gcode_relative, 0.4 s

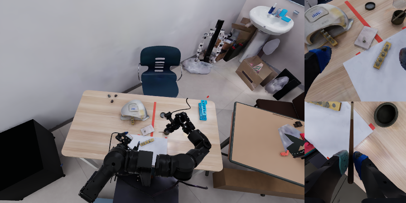R 294 -106 153, -13 31 -94, 65 -70 -32, 6. L 205 128 195, 81 -39 -44, -49 -86 -13, 94. Camera -160 -11 1254, 53 3 -85, 11 -99 3

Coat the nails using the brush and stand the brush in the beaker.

T1 G91 G1 X25.0 Y-39.8 Z-16.7 A-1.6 B1.2 C-0.7 S0.0
